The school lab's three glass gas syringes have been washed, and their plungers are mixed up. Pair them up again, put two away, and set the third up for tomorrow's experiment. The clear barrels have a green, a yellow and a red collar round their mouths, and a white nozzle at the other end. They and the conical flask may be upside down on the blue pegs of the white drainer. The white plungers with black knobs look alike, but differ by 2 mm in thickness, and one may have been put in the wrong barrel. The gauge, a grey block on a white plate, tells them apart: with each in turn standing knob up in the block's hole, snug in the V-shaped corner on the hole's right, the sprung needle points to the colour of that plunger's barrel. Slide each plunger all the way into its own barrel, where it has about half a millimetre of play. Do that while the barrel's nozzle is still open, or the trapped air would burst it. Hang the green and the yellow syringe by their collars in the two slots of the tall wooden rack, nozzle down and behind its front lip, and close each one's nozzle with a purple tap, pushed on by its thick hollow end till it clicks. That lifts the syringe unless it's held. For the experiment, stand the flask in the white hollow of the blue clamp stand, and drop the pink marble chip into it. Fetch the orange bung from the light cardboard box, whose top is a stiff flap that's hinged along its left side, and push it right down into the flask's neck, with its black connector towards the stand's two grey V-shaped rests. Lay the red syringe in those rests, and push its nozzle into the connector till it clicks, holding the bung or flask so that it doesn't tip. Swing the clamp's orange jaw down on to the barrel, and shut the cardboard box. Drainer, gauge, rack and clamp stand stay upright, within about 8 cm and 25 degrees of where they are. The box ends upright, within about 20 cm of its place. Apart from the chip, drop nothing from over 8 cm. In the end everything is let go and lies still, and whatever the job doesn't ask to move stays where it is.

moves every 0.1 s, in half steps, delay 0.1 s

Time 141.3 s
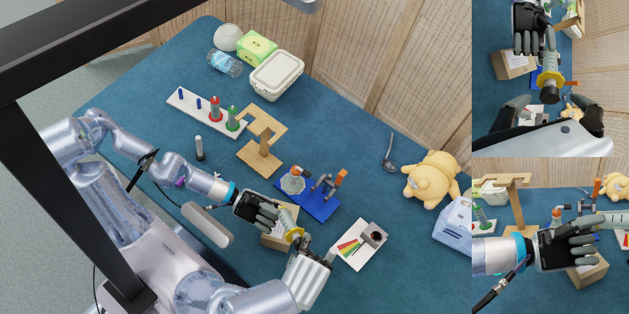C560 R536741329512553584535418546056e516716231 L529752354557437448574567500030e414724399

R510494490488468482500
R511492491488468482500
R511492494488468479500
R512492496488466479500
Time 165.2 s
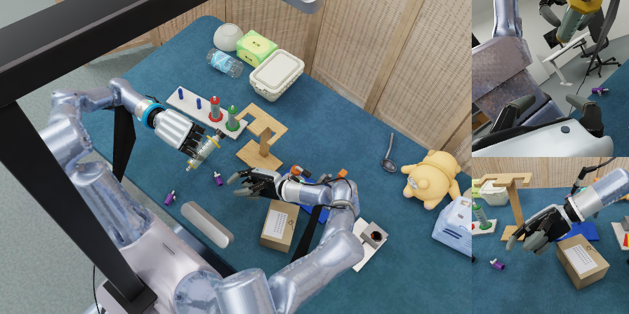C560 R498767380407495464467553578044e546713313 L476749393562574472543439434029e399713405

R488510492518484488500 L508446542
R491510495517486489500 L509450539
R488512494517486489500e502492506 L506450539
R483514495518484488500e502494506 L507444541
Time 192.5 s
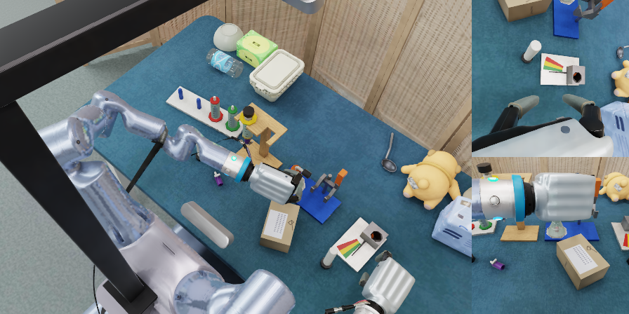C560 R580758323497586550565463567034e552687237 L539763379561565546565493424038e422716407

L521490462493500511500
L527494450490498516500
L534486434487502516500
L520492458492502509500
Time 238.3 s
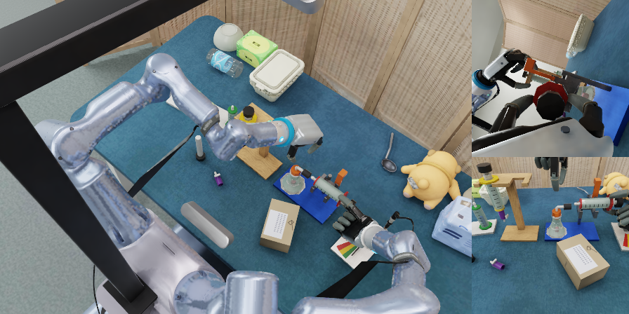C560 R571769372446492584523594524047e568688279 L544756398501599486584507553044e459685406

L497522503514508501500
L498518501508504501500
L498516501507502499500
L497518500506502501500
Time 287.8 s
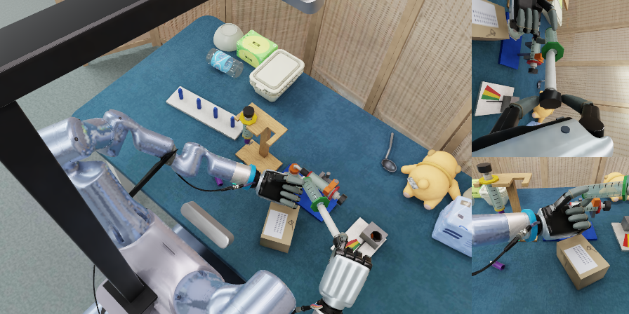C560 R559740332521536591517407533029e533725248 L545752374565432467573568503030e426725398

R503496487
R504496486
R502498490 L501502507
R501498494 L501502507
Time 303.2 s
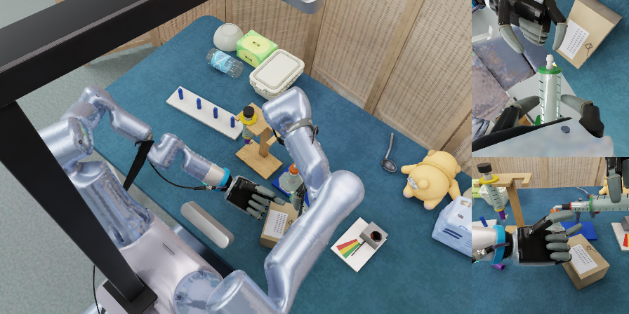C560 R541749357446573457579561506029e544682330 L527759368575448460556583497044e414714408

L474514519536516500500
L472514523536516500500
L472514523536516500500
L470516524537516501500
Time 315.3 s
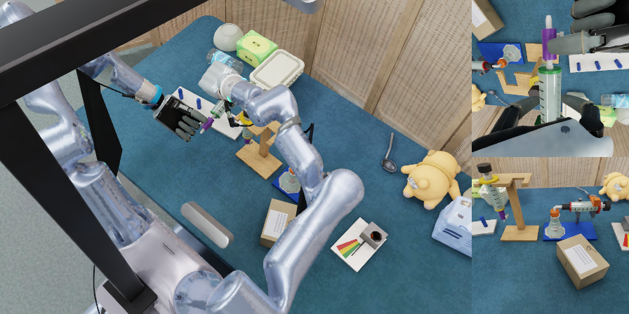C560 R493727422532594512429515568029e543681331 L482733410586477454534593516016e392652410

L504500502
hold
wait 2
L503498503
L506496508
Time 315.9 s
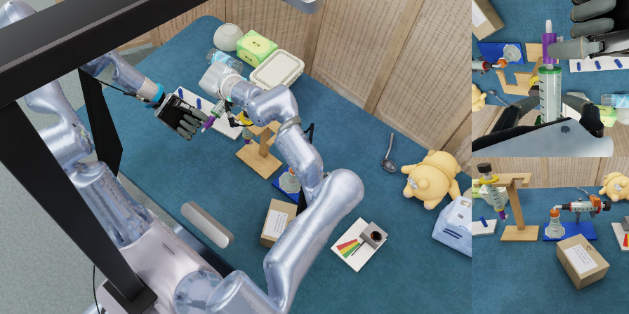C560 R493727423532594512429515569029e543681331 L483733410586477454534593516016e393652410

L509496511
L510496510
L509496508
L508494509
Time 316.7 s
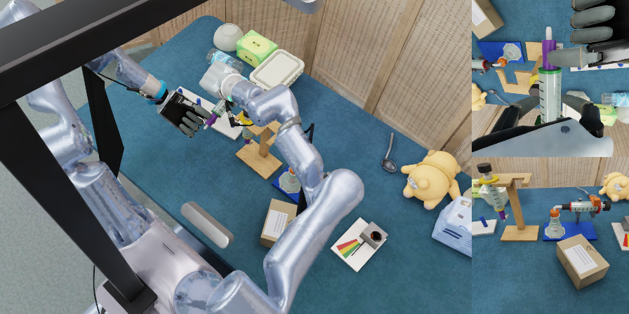C560 R494727423532594513429515569029e543681331 L485732412585477453533593515016e394652411

R497500497 L505496506
L503496507
L503496507
L503496507
L505496506
R497502497 L503496507
R497502497 L503496507
R496502498 L503498507
R496502498 L503498507
R496502498 L501498504502498499514
R496502498 L500498503
L500498503502498499496
L498500501502498499492
R504498502
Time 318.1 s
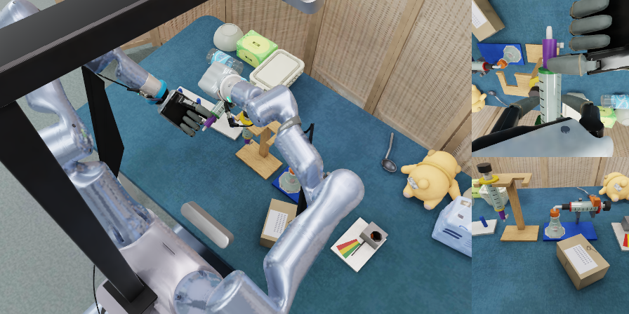C560 R493727422531594512429515568029e543681331 L485732412586476454534593516017e394652411

R504498502
R504500502
R504500502
R504500502
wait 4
L499502498500502500487
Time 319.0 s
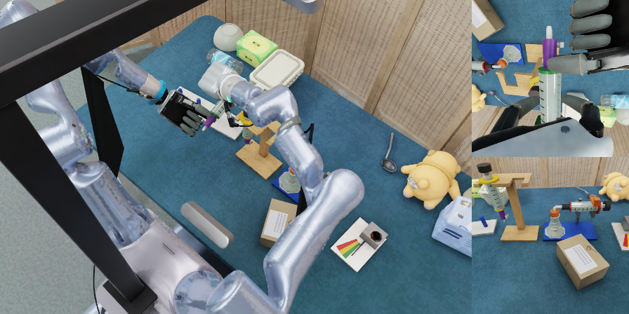C560 R493727422532594512429515568029e543681331 L485732412586476455534592516017e394652410

L499500498500502500487
L500502497500500500489
L500502497498500501489
L500500500498500501489
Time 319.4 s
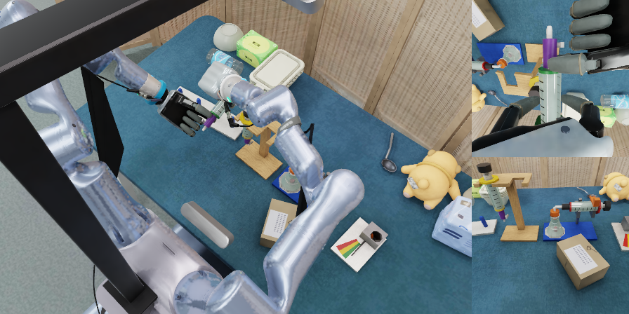C560 R493727422532594512429515568029e543681331 L485732412586476455534592516016e394652410

L501498502
L504498505
L504498505
L503498503
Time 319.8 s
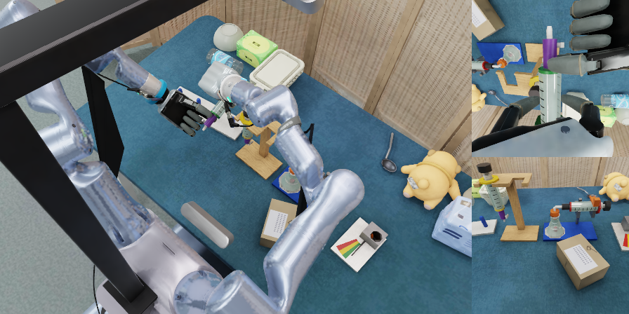C560 R493727422532594513429515568029e543681331 L485732413586476454534593516016e394652411

hold
hold
L500500500500500500514
L497502497
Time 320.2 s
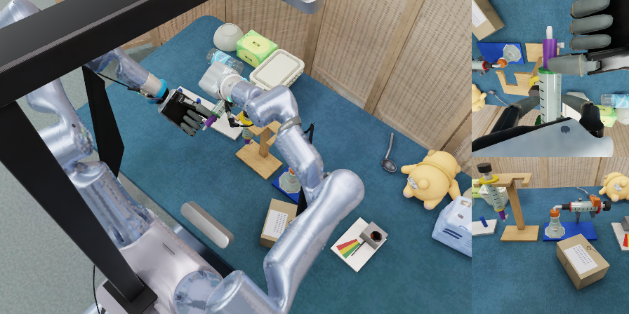C560 R493727422532594513429515568029e543681331 L485732413586476454534593516016e394652411

L495502494500500500496
L494502492500500500493
L495502494
L498502494
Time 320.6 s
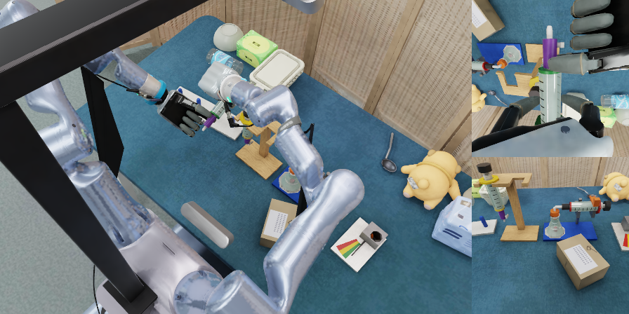C560 R493728422532594512429515568029e543681331 L485732412586476455534593516017e394652410

L499502496
L499500496
L499500496
L499500496
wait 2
L499500498500500500526
L499500498500500500526
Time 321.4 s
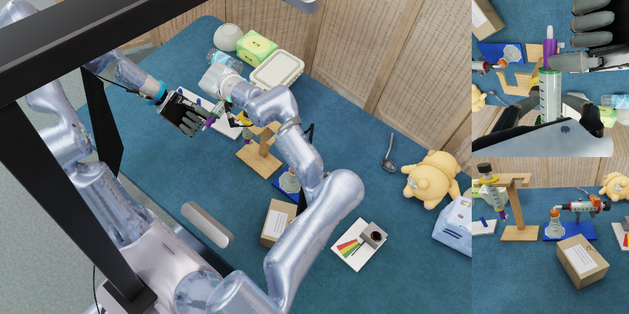C560 R493728422532594512429515568029e543681331 L485732412586476455534593516019e394652410

L500500500500500500513
L501500502502500499505
hold
hold
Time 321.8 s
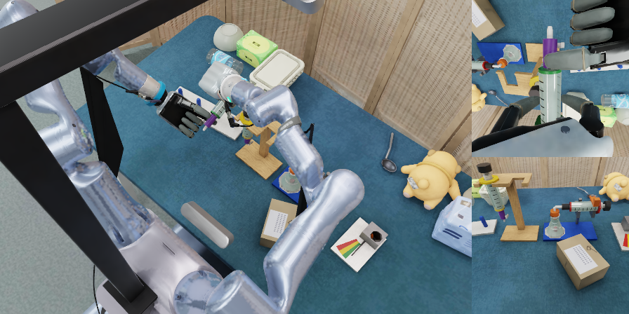C560 R493727422532594512429515568029e543681331 L484732412586477454534593517032e393652410

hold
L473508509
L445518518
L460514514
L471494503511504501500
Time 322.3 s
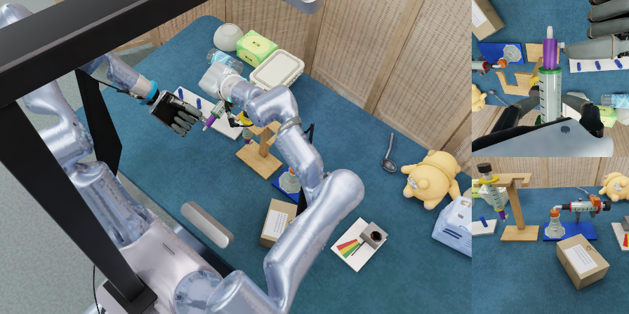C560 R493727422532594512429515568029e543681331 L478734414586477454534592517032e390653409

L465480498525512503500
R509494511506498498490 L450470505535510505500
R518488522513494497490 L444462504537510504500
R514496511522490495490 L441460504535508505500
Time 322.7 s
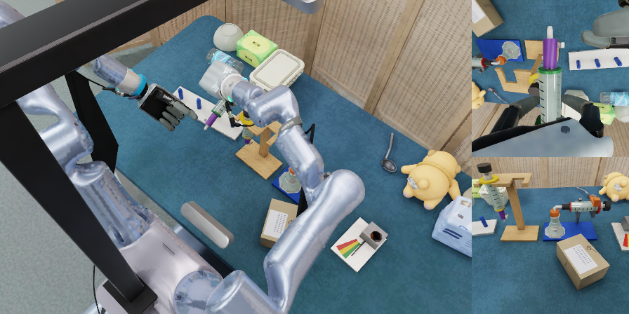C560 R494726424533593516428514568029e544682330 L470730413582487444535588532032e386646403

R505506496529486495490 L440460505532508505500
R498510491519490495490 L463476505518504503500
R503518482519492495490 L461478506520502502500
R504524473529488492490 L446468500531508500500
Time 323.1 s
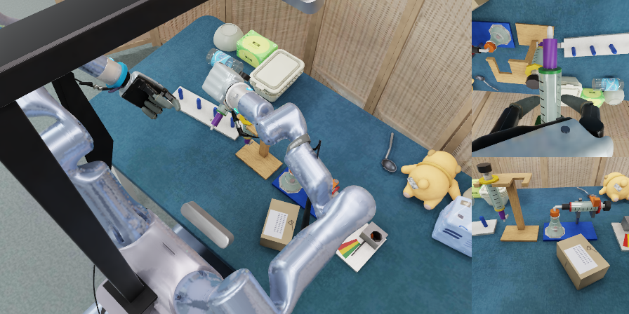C560 R496727424535587534423506564029e549689325 L460723414578502438535581547032e384636392

R505526478519492495490 L461478506518500503500
R507528474521492494490 L464482506518500503500
R511534463531490490490 L448478503530508502500
R518554449532492489490 L440482512531502503500
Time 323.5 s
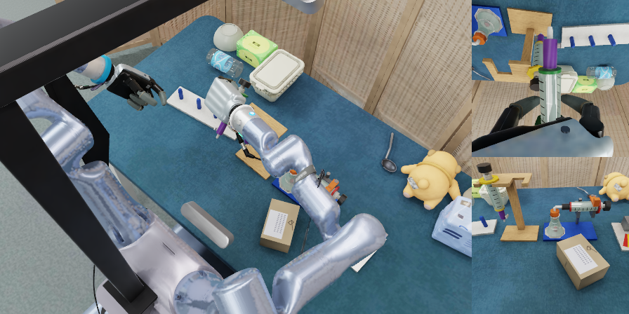C560 R498731419537577552419499559029e554699314 L451718414574516435538570560032e386629384

R521552450534494488490 L443486512532502502500
R510532468519496495490 L466492509517498499500
R509532470518496493490 L470498511516498500500
R519538464531496485490 L460502511531504503500
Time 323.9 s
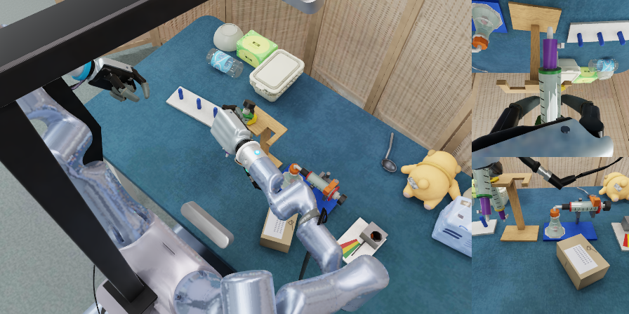C560 R502740410540562567416494555029e555712298 L441716416572529438539557572032e390624380

R515540470518500491490 L472502510520500502500
R507532474518500491490 L476506512518498501500
R512532470530498483490 L469516515531504503500
R515550467529500479490 L469522520532500502500
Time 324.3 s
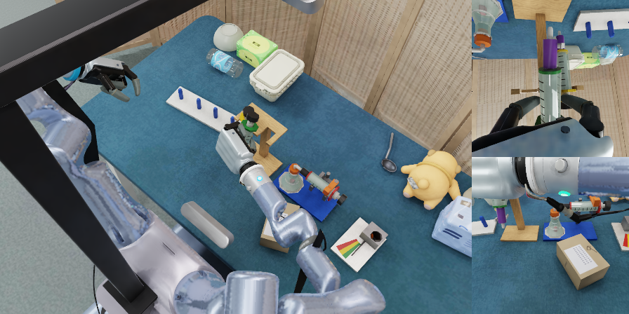C560 R506747405545544578415494553029e553718288 L434718419569544442540543581032e389625379

R511542473529500479490 L474526519534500501500
R505530483529500479490 L479530519534498501500
R504526492530500476490 L484534521532498502500
R508514509525500483490 L492536522532498502500e423562459
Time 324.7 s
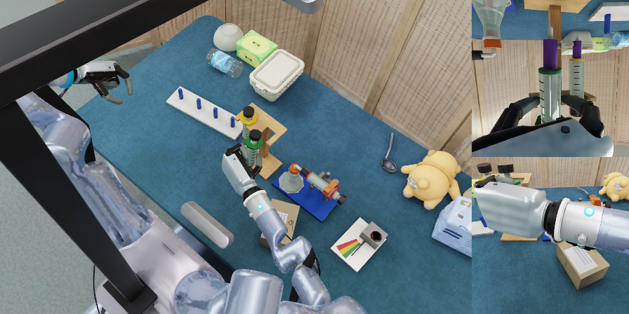C560 R511755400552517584415498553029e547725283 L429724422566560455541521589032e378631376

R516506523518500488490 L496538521534498504500e421576450
R509496518512500493490 L501538517534498504500
R497496505 L505540519532498502500
R491496502 L512540518532496502500
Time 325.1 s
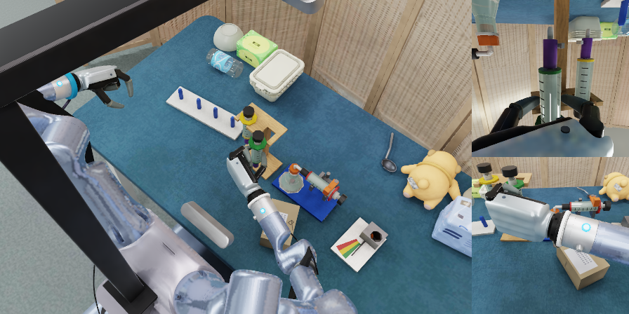C560 R514757403553504585415499553029e543728287 L428733427562574472542499591032e364647367

R494498502 L515540516534496504500
R496498501 L521536514532498502500
L524536514531498503500
L516522507517498502500
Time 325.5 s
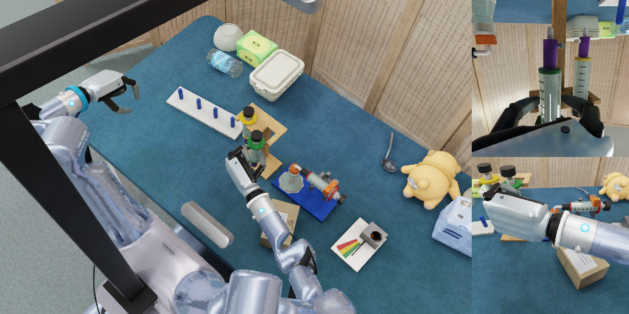C560 R513757403553504585415499553029e543728287 L431742430558582493542478588032e356669358

Re511492507 L518518503516500500500
Re511490507 L519522508523500507500
L521522506519500505500e509572472
L513512503510500500500
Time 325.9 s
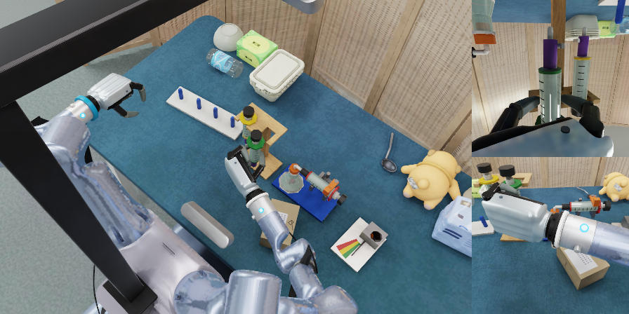C560 R513757403552504585415499552029e543727288 L434746432555584506543466584032e356683354

L508510504510500502500
L511510504512500506500
L513510503511500504500
L511510501510500502500
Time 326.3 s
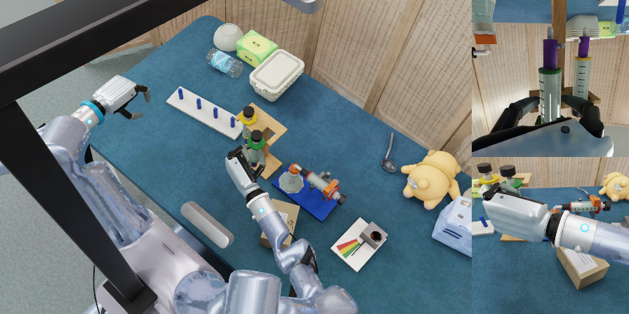C560 R513757403553504585415499553029e544727288 L436749433552584512544461581032e358691351

L510508502511500501500
Re509490508 L510508502511500501500
Re510490510 L508506501508500504500
L506502501
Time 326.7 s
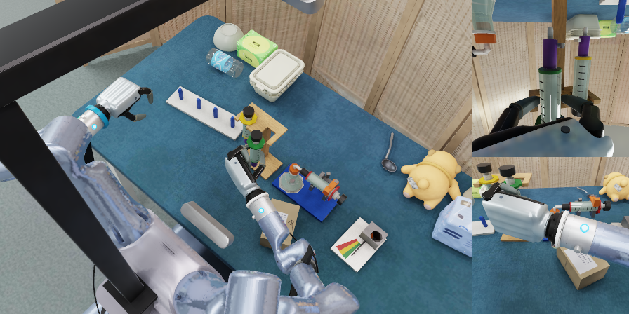C560 R513757403553503585415499553029e544726289 L438750433551584519544456578032e359696350

hold
hold
hold
hold
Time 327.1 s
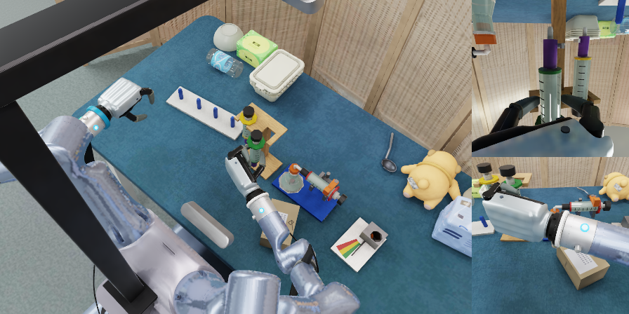C560 R513757403553504585415499553029e545726289 L438751433551584519545456578032e360697350

hold
hold
hold
R508502507503500497490
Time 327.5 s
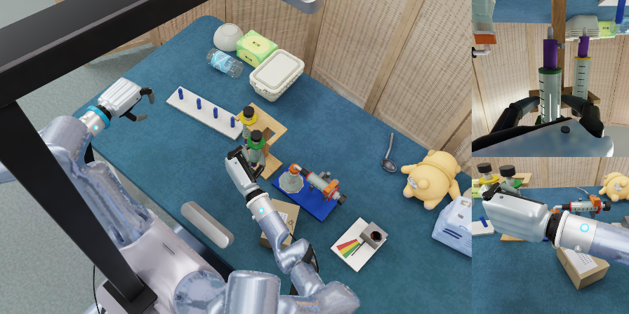C560 R513757403553504585415499553029e545726290 L438751433550584519545456578032e360697349

R517502515509500495490
R520502522506500498490
R517498525
R519496523
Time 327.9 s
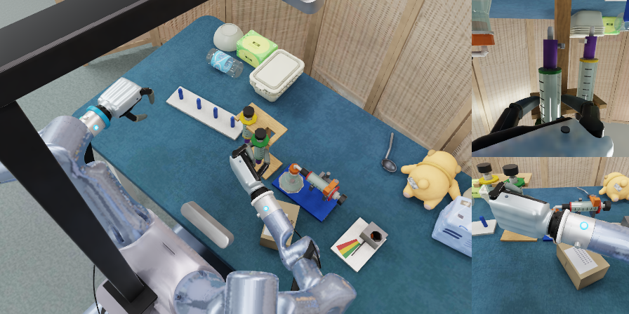C560 R516757406552500585415499552029e544726294 L438751433550584519545456578032e360697349

R519500521
R513500516
R510500512
R509500511
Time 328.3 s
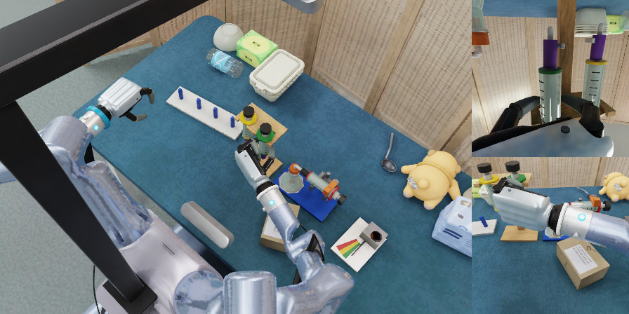C560 R520757410552499585415499552029e543725298 L438751433550584519545456578032e360697349

R510500512
R508500509e499492521
R504506505e495496519
R501514502
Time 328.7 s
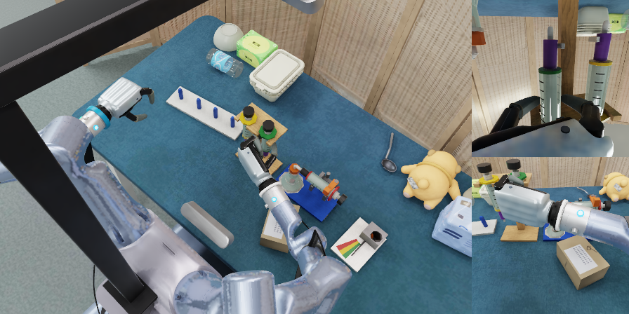C560 R521757412552499585415499552029e543724301 L438751433550584519545456578032e360697349

R500512500
R497506500
hold
hold
